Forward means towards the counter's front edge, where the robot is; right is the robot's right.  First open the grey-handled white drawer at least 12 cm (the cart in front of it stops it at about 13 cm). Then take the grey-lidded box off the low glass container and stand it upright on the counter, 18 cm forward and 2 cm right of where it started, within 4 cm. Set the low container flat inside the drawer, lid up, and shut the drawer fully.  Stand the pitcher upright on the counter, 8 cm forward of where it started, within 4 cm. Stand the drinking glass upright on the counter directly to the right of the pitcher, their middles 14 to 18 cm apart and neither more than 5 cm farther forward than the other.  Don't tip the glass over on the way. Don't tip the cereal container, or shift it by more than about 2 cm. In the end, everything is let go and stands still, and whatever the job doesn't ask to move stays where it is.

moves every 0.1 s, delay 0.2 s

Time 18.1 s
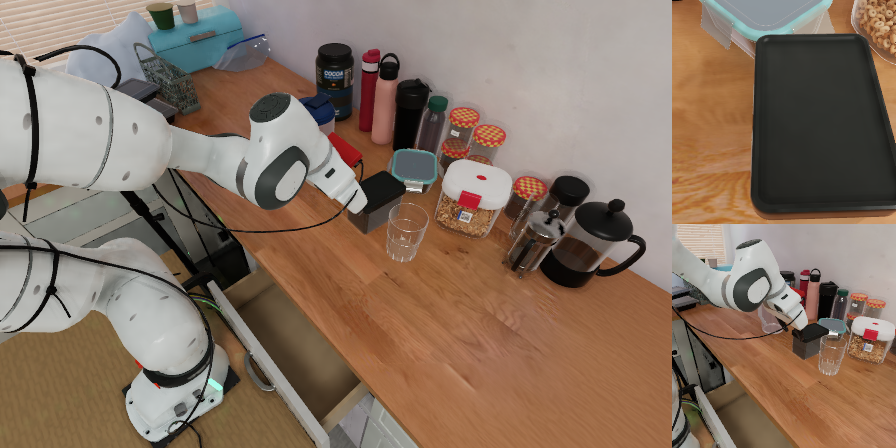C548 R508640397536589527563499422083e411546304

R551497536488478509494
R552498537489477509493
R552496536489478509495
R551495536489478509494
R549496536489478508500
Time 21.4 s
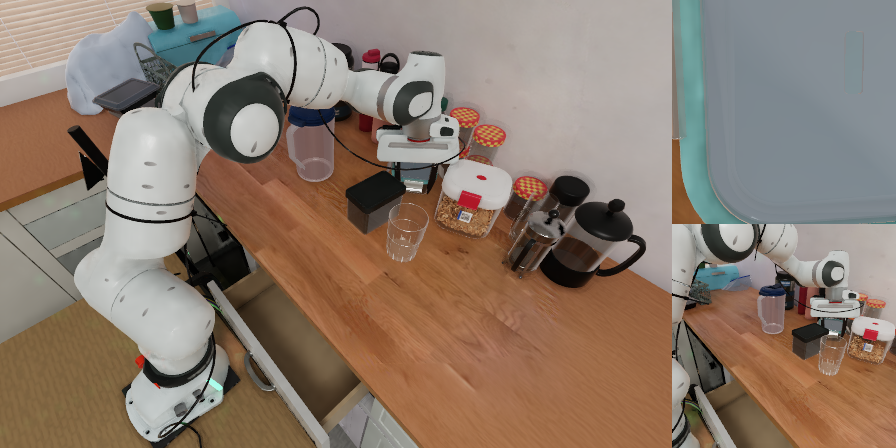C548 R552660426506598482598491484063e458565364

R501501500500500500460
R501501500499500500460
R501501500499500500460
R501492501
R501483503
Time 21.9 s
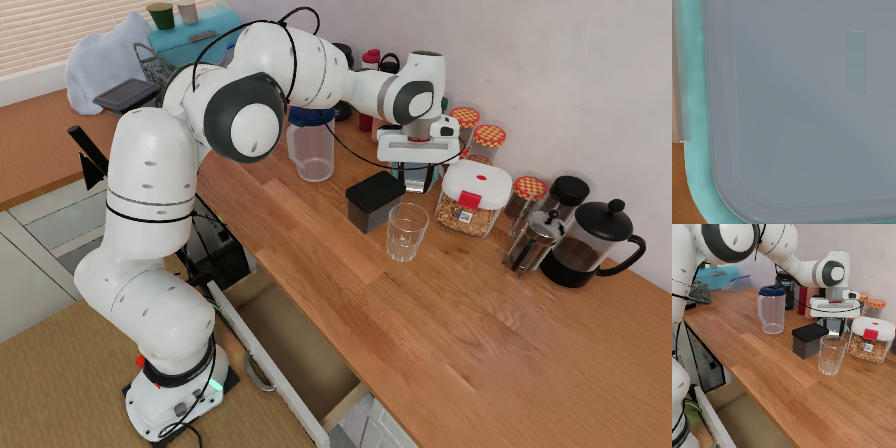C548 R552660426506598481598491484052e458565364

R500473503
R499470503
R499464502
R500458502e500495492
R499458502e501495493
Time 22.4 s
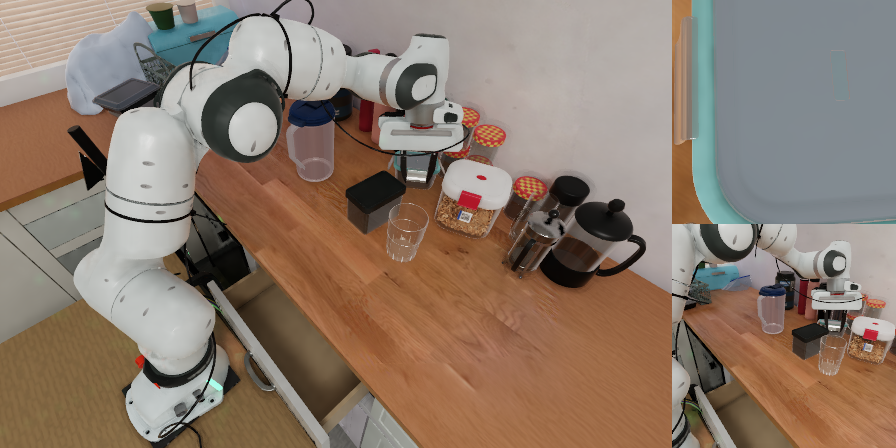C548 R553651427507598481598490484052e458565363

R500463501
R500481502
R499493501
hold
R501496500
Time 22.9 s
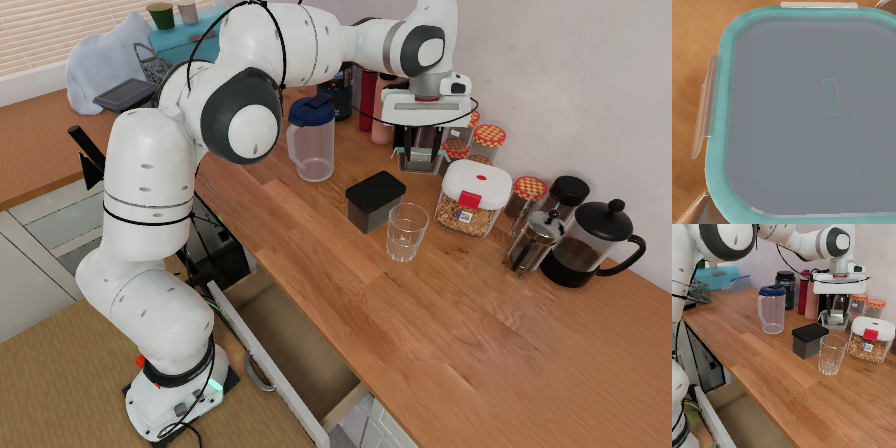C548 R552636429506598481598491484051e458564362

R501494500
R500496499
hold
hold
hold
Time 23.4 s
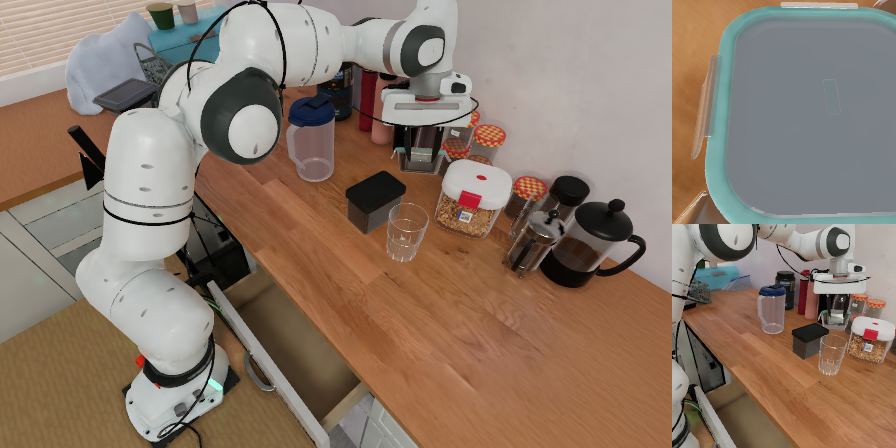C548 R553636428506598481598491484051e458563361

hold
R496484496
R493468491
R487450484
R485445480500501500490
R479456470500504501490
R474466461500506501490
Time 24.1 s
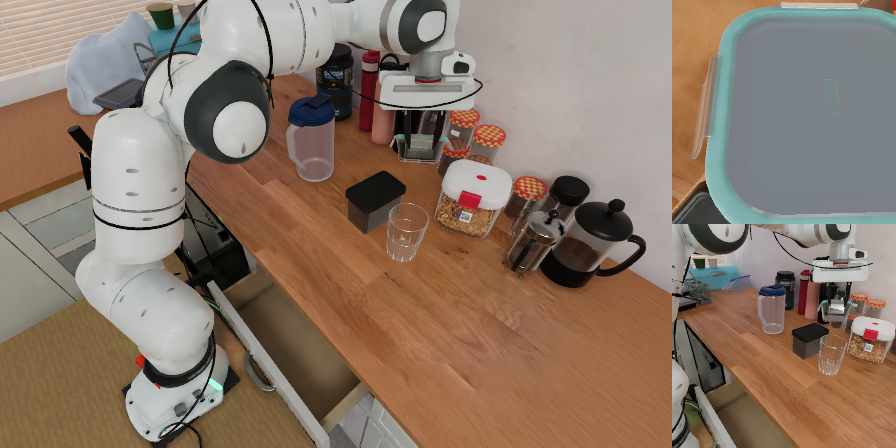C548 R549621424507598481598490484051e455558356

R468483451499508502490
R465492447500511502490
R464500445500512502490
R465501445500511501490
R464501446500511502490
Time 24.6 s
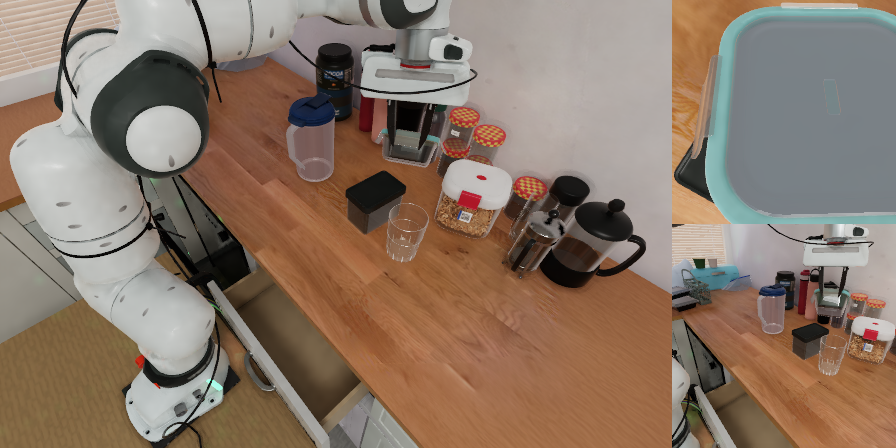C548 R535607400500598480595493468051e443547336

R464501446500512502490
R465500445500512502490
R465499446500511502490
R464500446500511503490
R465500446500511502490
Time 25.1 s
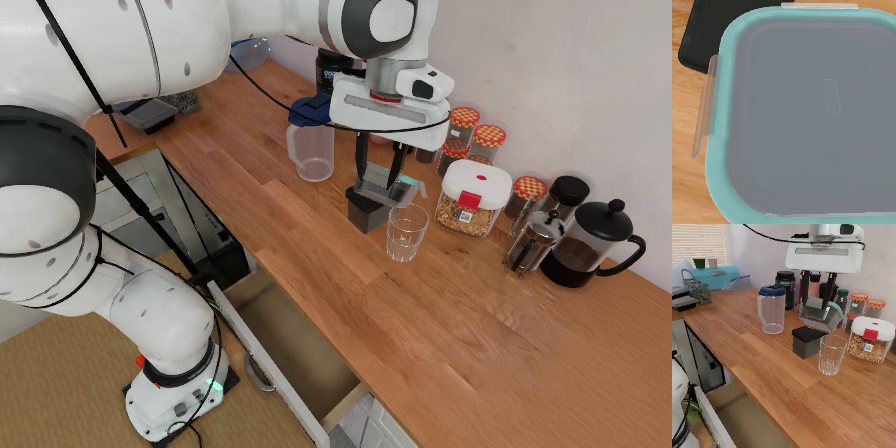C548 R516606370492598480585496448051e427544310

R465505447499510502490
R464508448499510503490e461514474
R467515453498508505490e465513482
R470519457498506505490
R471526461497503505490
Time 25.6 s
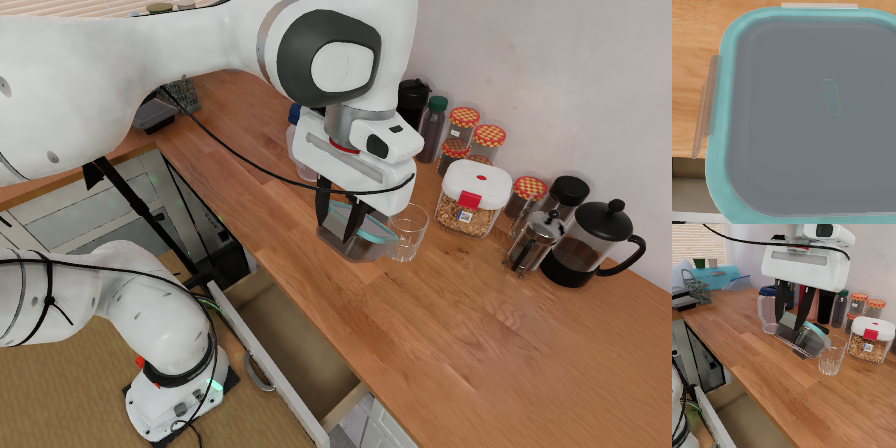C548 R498608340483597481573499431051e409550291

R472529461497502506490
R473534464496501507490
R476537467495500507490
R476540469495499507490
R476540469496499507490
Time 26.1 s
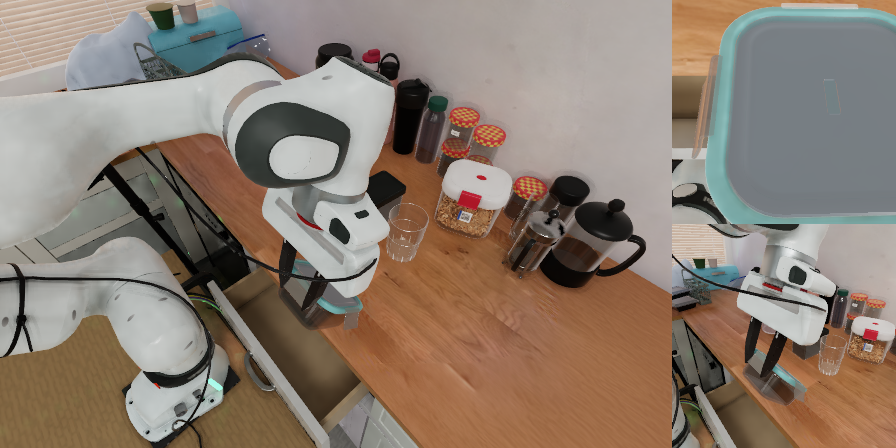C548 R483622319471592475568501427051e396556284

R480533474497499506490
R485526480497499505490
R493512491
R499504498
R501499501
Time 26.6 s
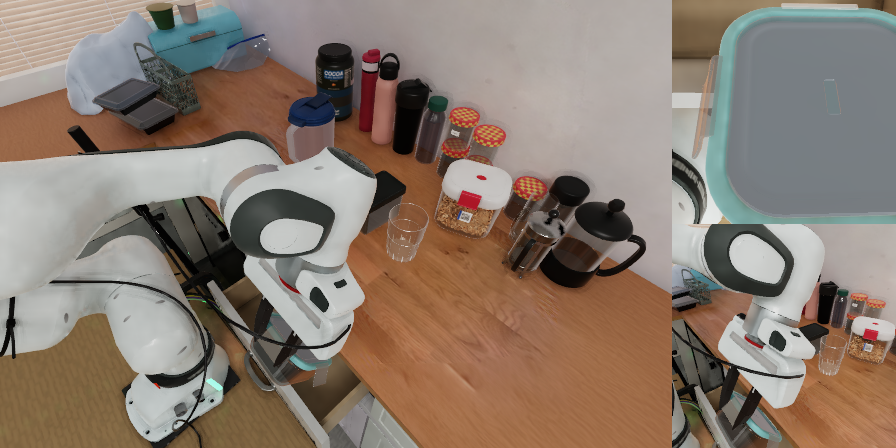C548 R473639305462587467568502427051e390560283

hold
hold
hold
hold
hold
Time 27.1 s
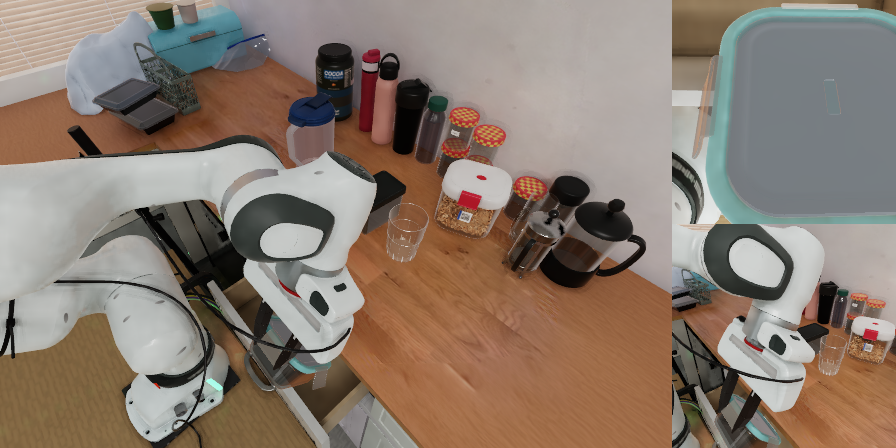C548 R473640304462587467569502427051e391560283

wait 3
R502514502
R503529503501500500490
R504534503
R507531504500500498490
R510529507501501498490
R508525507
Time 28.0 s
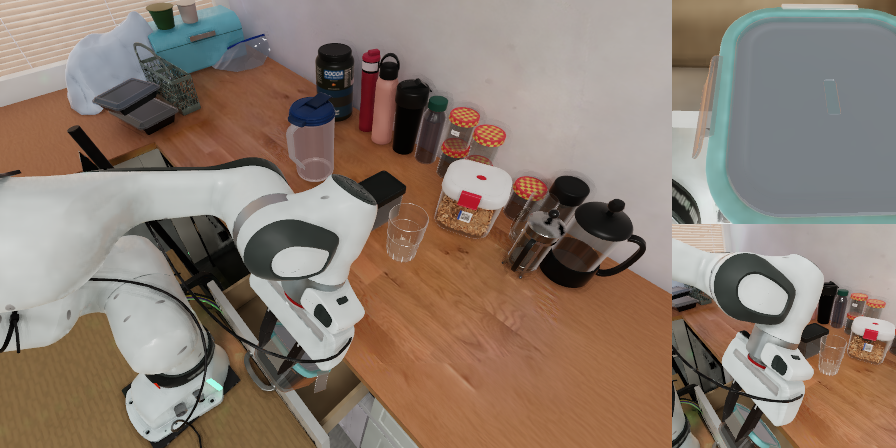C548 R474650306462587468569504427051e394557284

R510524508500500499490
R514524511501499498490
R511521509
R510522508501500498490
R513523510502501497490
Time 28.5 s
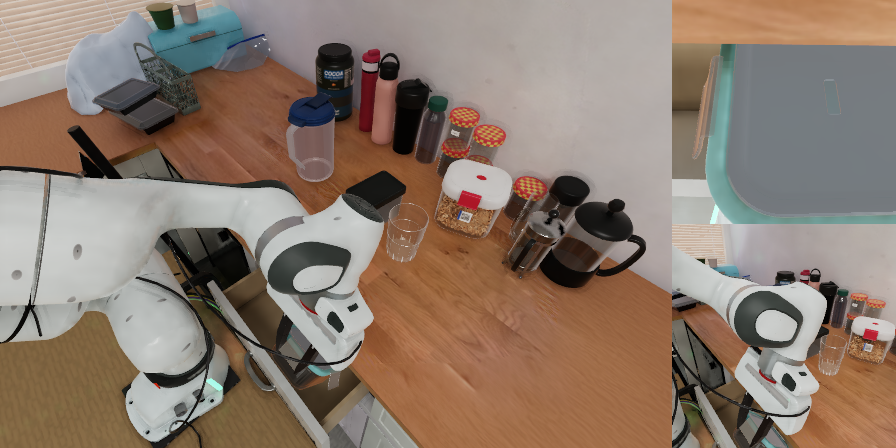C548 R479663311463588470568504427051e404552287

R514527511504500495490
R511525510504500495490
R508520507508500490490
R506520504511500488490
R503520503511500488490
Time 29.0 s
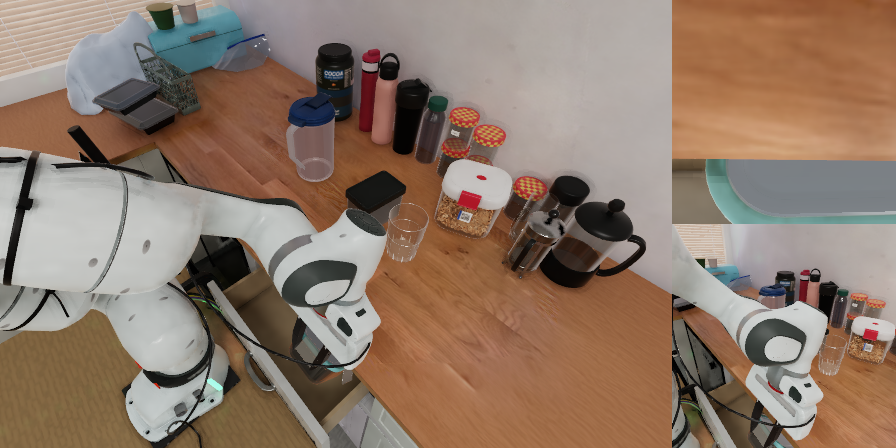C548 R486675316470592476568503427051e412549291

R500519501509500490490
R500522501503500495490
R499523501
R500517500
R501514502
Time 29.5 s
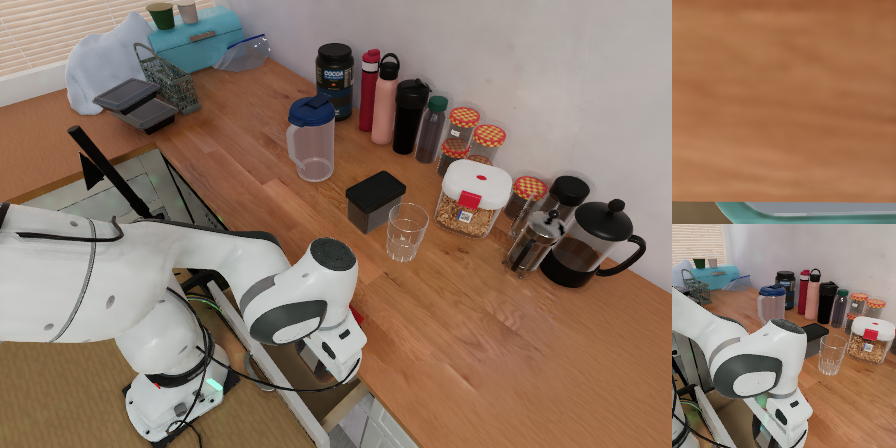C548 R487685317484598489568503427051e407551288

R499512500e511499499
R499514501e513499500
R499512502501500499490
R500509501
R499508501
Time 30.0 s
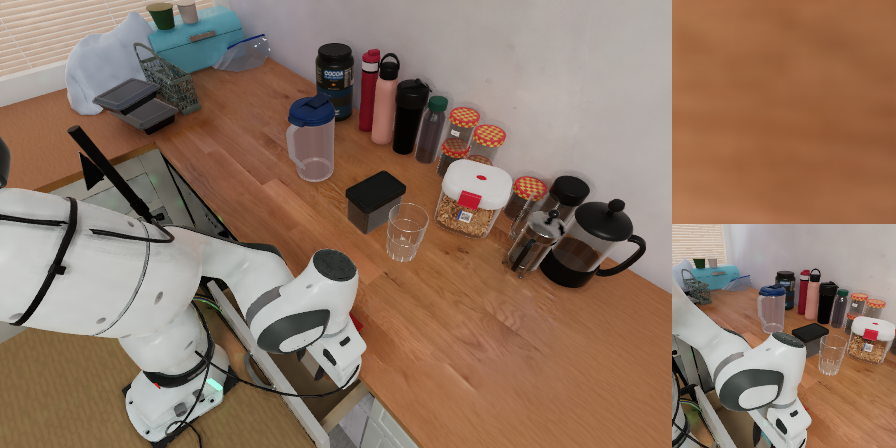C548 R487692317483598489568503427051e417548291

R499508502
R499508502
R499508502
R499505502
R499502502e499501496
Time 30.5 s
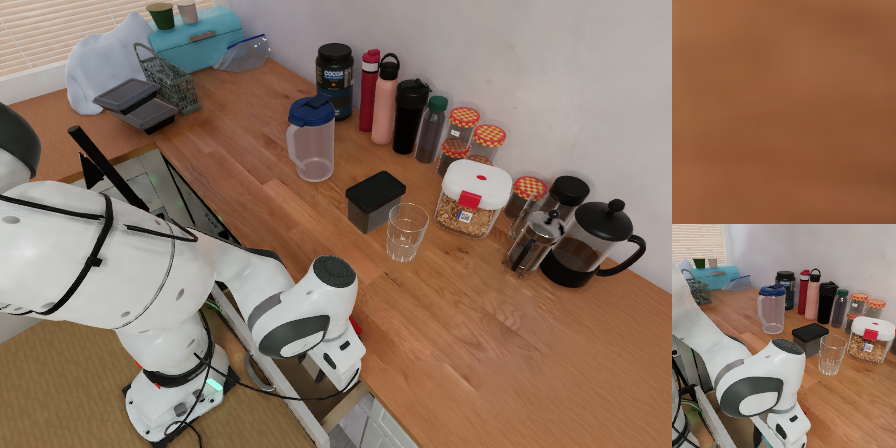C548 R487695317484598489568503427051e421547294

R499500502501500499521e496502495
R499500501501500499521
R498501501501500500517
R497502501
R498501501
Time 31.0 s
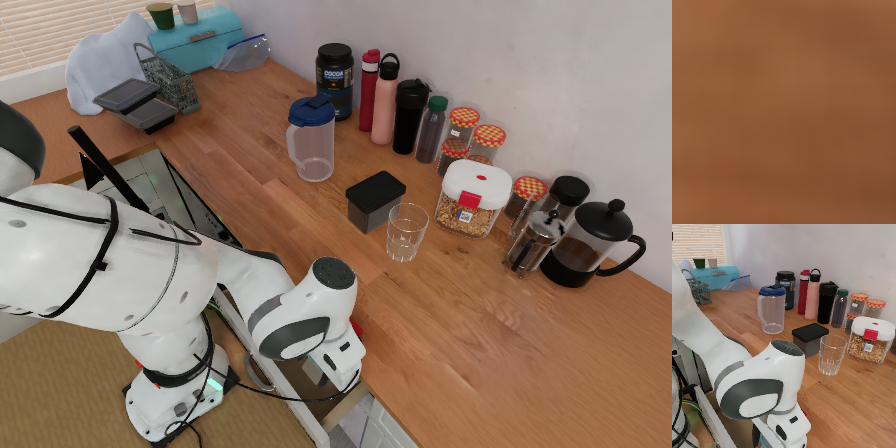C548 R487695317484598489568503427070e422547293

hold
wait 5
R500484500
R499468500
R500454492501500499490
R502454485503500499490
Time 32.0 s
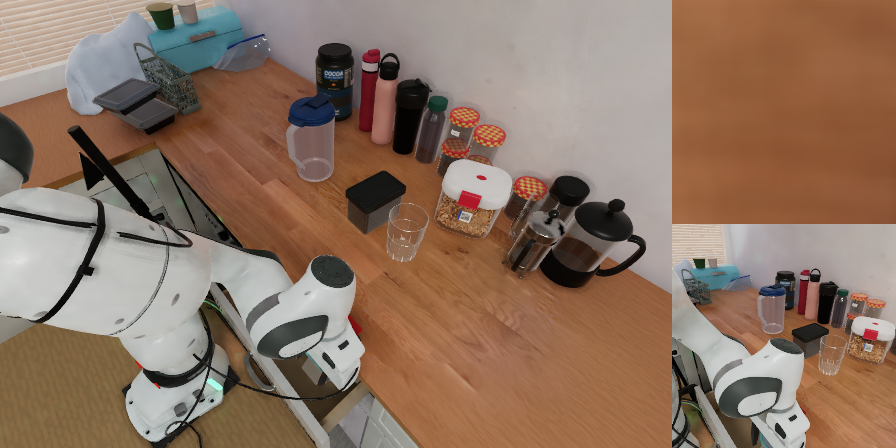C548 R487692318485598490568503427071e417549291

R504457474505501498476
R505459466507501498480
R497476458507500498470
R490492457507500499478
R487506459506500499474
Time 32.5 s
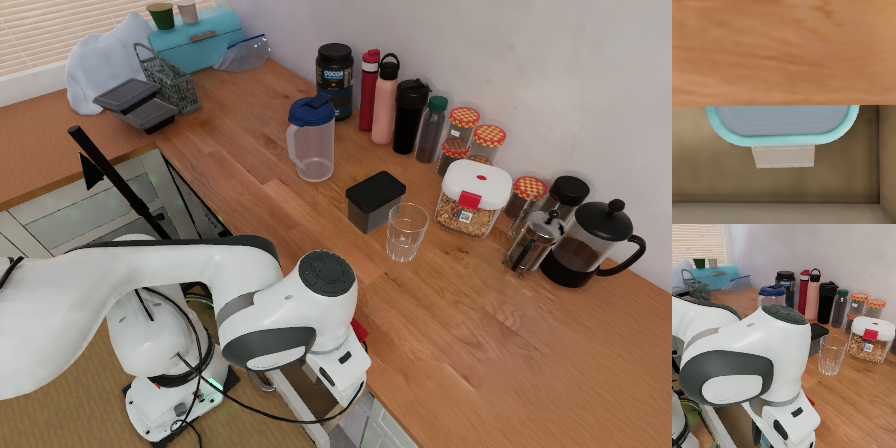C548 R489670305489599499568507427037e387563280

R489508459506500498483
R492522469504500499490
R496535480502500499500
R501541494e525489487
R503537497e529489484
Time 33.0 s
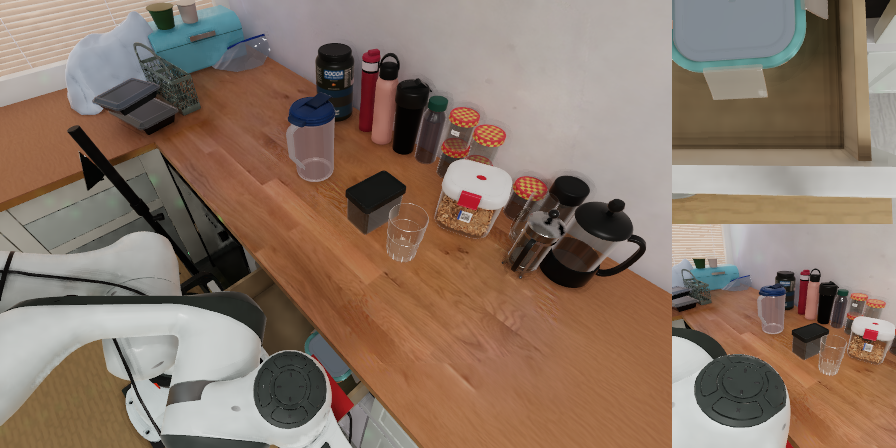C548 R483676286491599510567514427000e377570281

R503520499
R502506498
R501498498
hold
hold
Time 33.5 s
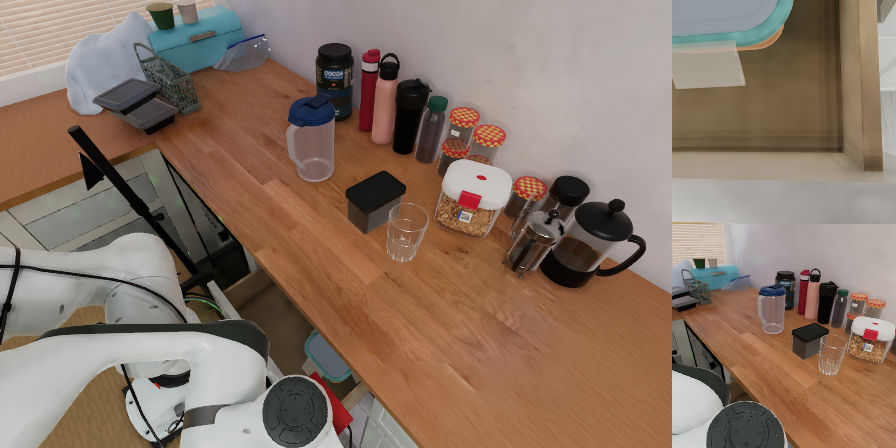C548 R484687284491599510568513428000e385566277

hold
R506500506
R513500512
R524501520504501497500
R530502524507502493500
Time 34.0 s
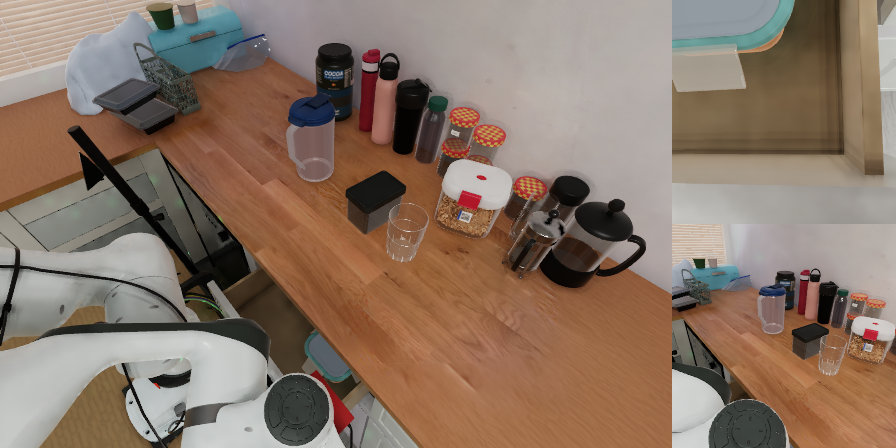C548 R485687286491599510568513428000e386566276

R537502531510502488500
R536502532510502488500
R533502529509502490500
R530502526507501492500
R523502520503501496500
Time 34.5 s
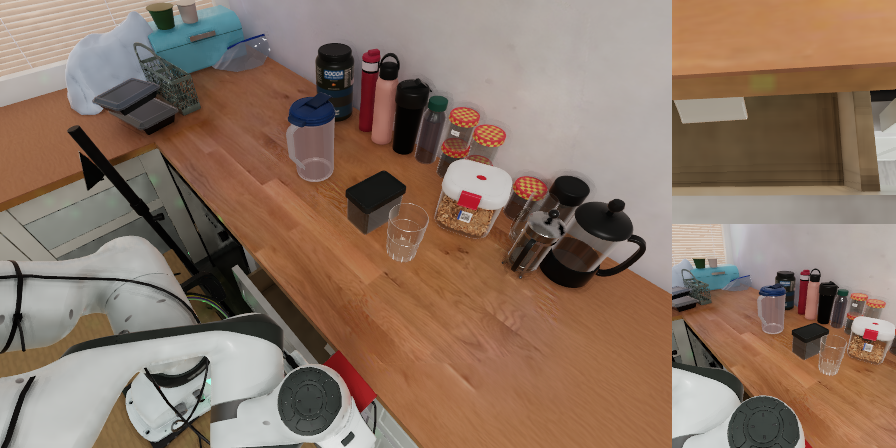C548 R500688300506597524567514427000e395568269

R518501515
R512501508e517500493
R509501505e510503493
R507501504
R506500504
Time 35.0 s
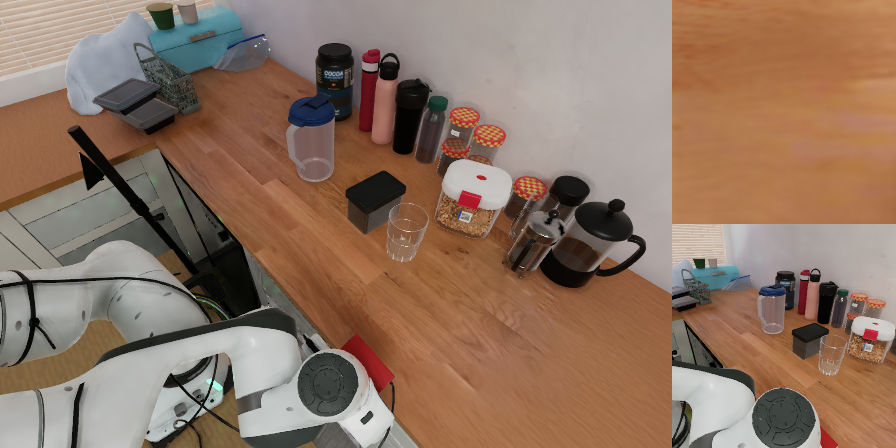C548 R509688308511595528567514427000e405568264

R505500503
R504500502
R504500502
R504500502
R504500502
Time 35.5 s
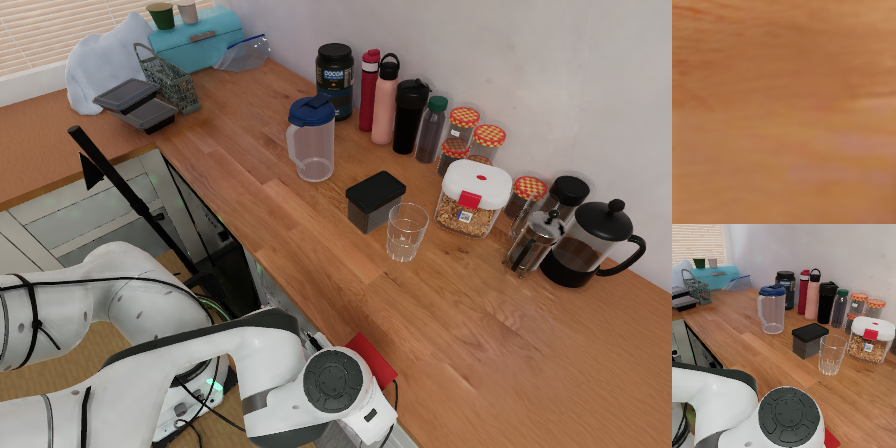C548 R510688309511595528567514427000e405569263

R504500502
R504500502
R504500502
R496499496
R488499489
R484488489499499500500
R486478495498499501500
R490458506495499504500
R491446511493499506500
R488438518492499506500
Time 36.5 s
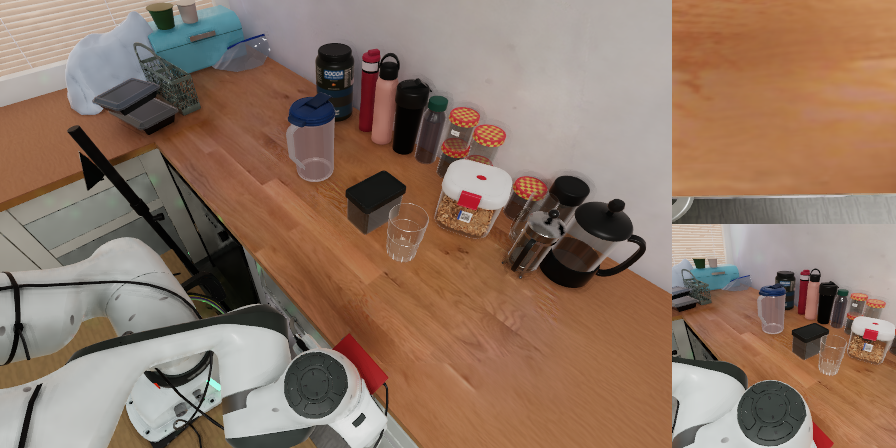C548 R505681306510596526567513427000e394572265

R486439522493499505500
R483445533495498502514
R481450540496497500507
R479458547498498499506
R478462550498498499500
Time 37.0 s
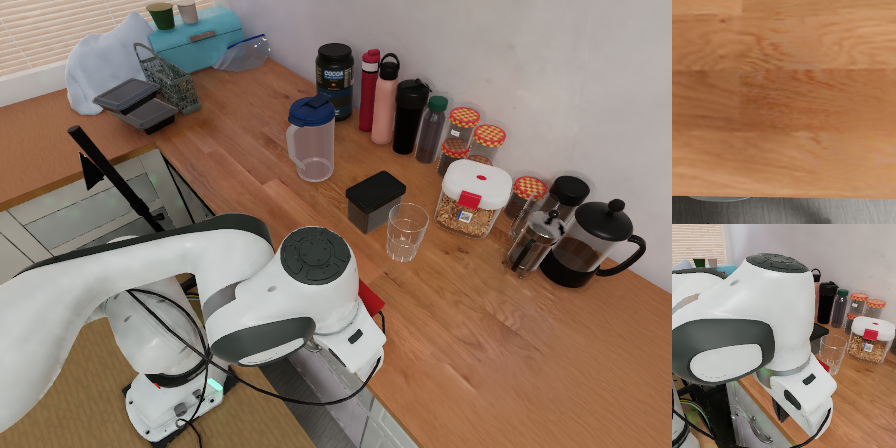C548 R498651319503599515569508428006e384575268

R478464552498497498508
R478463553498497498506
R479465554499497497508
R480467554500497497506
R481473557500498498508
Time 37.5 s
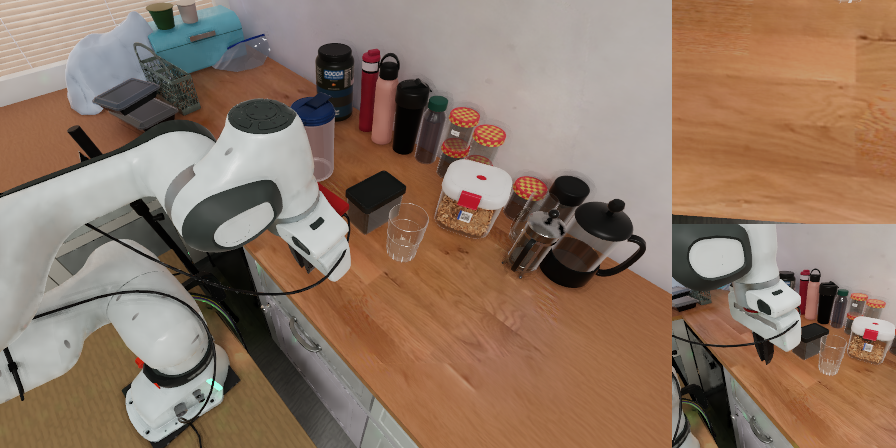C548 R486631346507599512573503432017e387577265

R482475560501498498506e522471515
R484481564501497498509e521469521
R485484563502497497506
R485488564503497497508
R485490566504498497506
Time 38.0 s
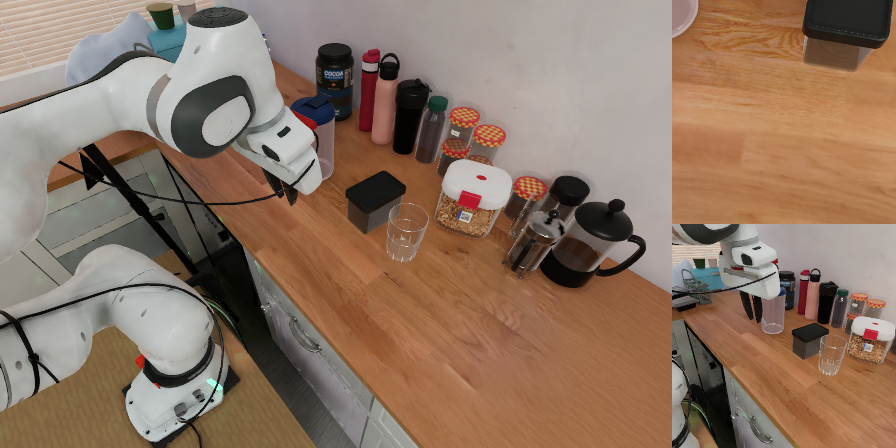C548 R475618377511598514577500436030e398566270

R487494566503498498508
R488494567503497497506
R487494566504497497508
R486494565504498497506
R491496550503498498505
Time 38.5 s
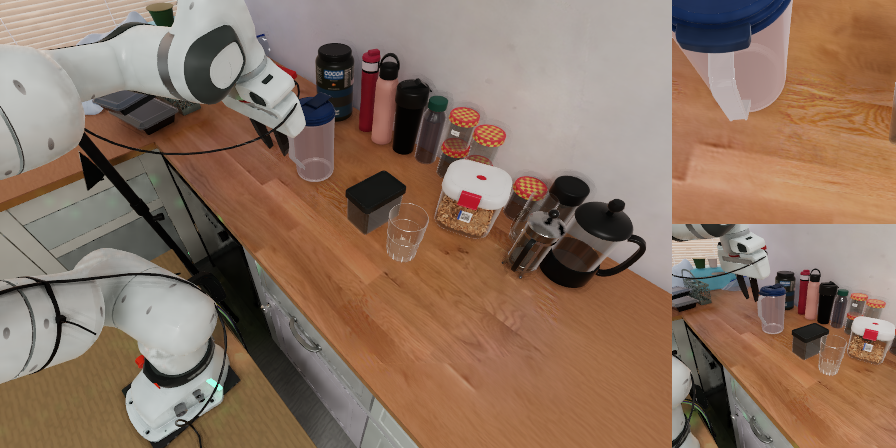C548 R467613411516596521580500441043e408552286

R494496538
R498497516
R499499505
hold
hold
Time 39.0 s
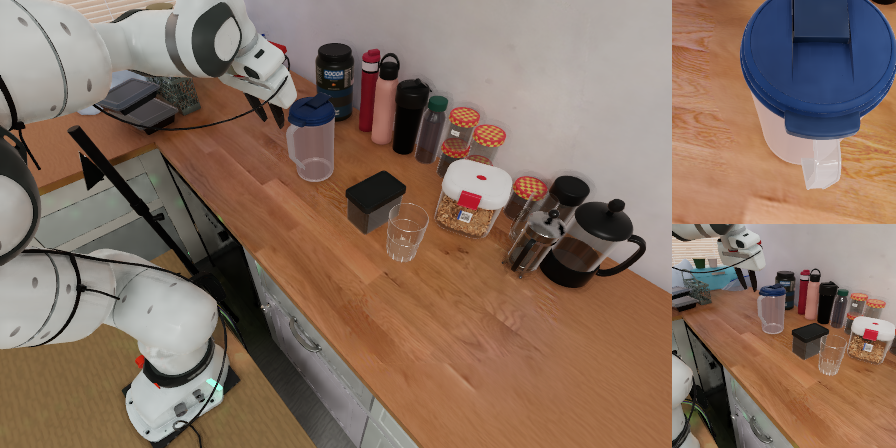C548 R462612431518595525582500443049e413546300

hold
hold
R504513505499499501500
R509525509498499501500
R513536515498499502500
R514536516498499502500
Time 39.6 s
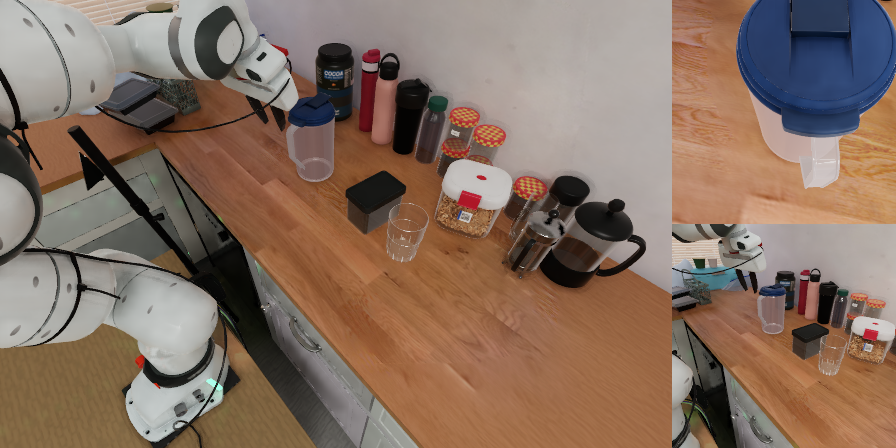C548 R463615431517596524582500443049e414546301

R513529515
R512523516
R509514512
R506509508
R503502504499501500460
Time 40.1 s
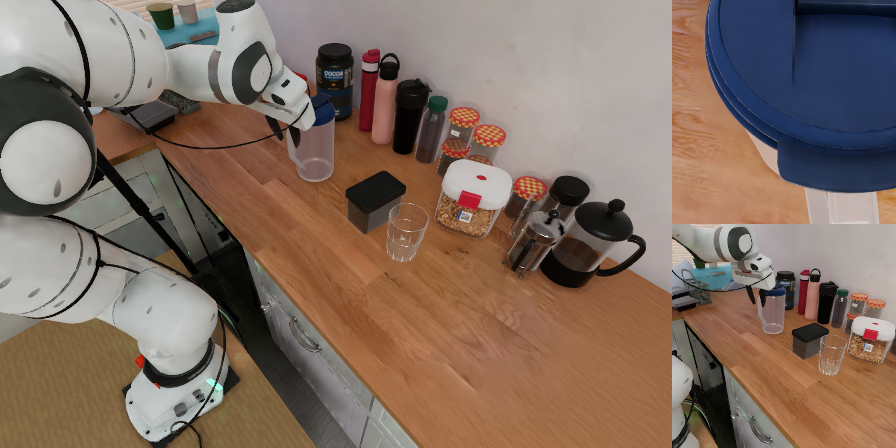C548 R469631439515597522583500444049e420543314

R501500502499501500460
R501500501500500500466
R500500500500500500482
R500500500500500500483
R500500500500500500483
